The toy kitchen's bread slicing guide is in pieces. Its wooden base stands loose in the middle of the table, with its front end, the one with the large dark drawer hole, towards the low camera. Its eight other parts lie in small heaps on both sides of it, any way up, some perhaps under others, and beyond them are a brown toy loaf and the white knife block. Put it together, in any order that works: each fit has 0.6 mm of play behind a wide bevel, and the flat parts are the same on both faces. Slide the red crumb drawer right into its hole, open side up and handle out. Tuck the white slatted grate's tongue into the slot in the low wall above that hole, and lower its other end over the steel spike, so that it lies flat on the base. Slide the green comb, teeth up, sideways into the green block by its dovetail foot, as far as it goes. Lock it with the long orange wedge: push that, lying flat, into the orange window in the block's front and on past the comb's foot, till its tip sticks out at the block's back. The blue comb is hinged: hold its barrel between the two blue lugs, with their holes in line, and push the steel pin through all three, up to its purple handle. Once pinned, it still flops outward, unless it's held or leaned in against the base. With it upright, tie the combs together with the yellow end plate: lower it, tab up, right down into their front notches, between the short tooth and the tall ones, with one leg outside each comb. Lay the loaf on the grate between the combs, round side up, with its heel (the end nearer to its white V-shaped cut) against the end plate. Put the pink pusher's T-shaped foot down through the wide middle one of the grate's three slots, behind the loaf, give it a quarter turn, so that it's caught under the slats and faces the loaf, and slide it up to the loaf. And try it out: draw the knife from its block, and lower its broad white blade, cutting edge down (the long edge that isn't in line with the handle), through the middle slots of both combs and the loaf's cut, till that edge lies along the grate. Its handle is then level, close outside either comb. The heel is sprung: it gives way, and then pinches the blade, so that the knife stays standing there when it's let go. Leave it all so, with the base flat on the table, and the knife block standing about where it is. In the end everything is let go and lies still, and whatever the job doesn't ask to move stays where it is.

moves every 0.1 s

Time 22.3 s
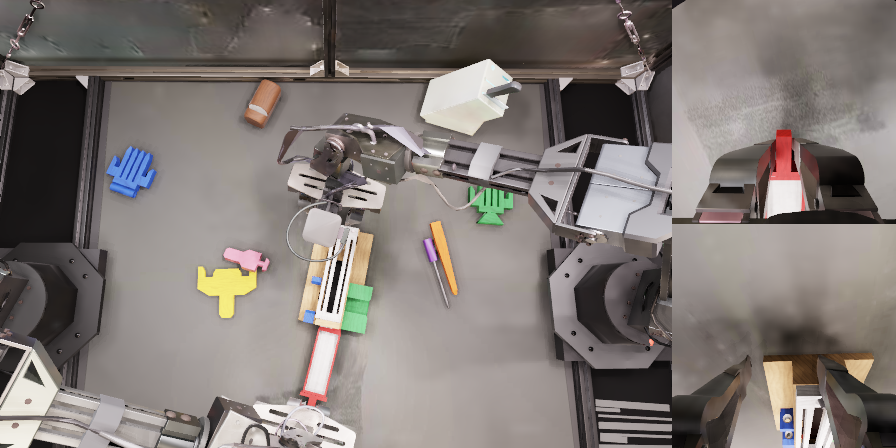C580 R500692288491594466597500476053 L492691208504600500597496478011

R501501497 L500508495503494502490
R501500498 L498508497502497501490
L497508498
L497507498
L497507499
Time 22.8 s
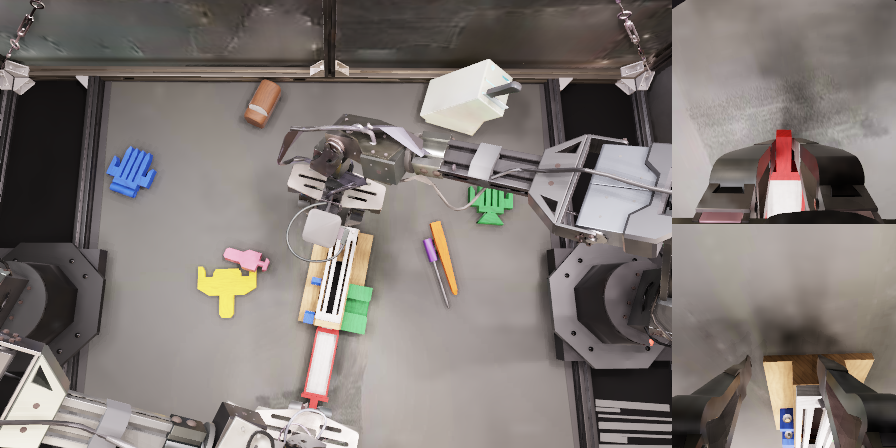C580 R500692287491594466597500476053 L493692207503600502598497481011

L497507499
L497505498
L497503497
L498502498
hold
